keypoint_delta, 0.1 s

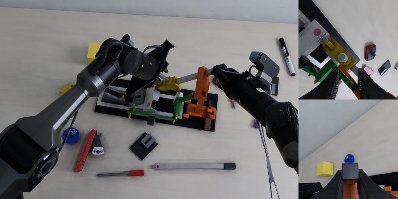R 178 723 395, -38 50 77, 70 70 -11, 17. L 27 764 416, 41 87 28, 62 -50 61, 25. Camera 951, 0 91 41, 100 0 0

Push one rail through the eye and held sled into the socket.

R492510501513513498489489502 L500500500503498503498502498
